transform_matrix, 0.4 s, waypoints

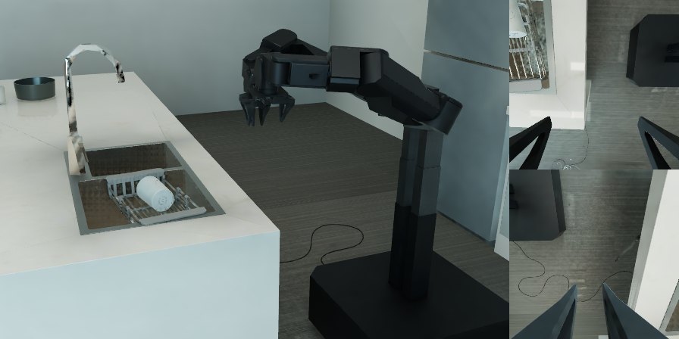R 546 -217 138, 0 7 -100, 100 0 0, 29. L 664 136 250, 1 -18 -98, -100 -1 -1, 99. Base. Camera 1309 1674 706, -35 -87 -34, -93 37 0
right matrix: 0.001 1.000 0.000 0.546 0.998 -0.001 0.067 -0.217 0.067 0.000 -0.998 0.138; gripper: 0.029
left matrix: 0.007 -1.000 0.010 0.664 -0.984 -0.009 -0.180 0.136 0.180 -0.008 -0.984 0.250; gripper: 0.099
base: 0.000 0.000 0.000

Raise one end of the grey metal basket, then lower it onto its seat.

right matrix: 0.001 1.000 0.000 0.546 0.998 -0.001 0.066 -0.217 0.066 0.000 -0.998 0.138; gripper: 0.030
base: 0.019 -0.004 -0.001
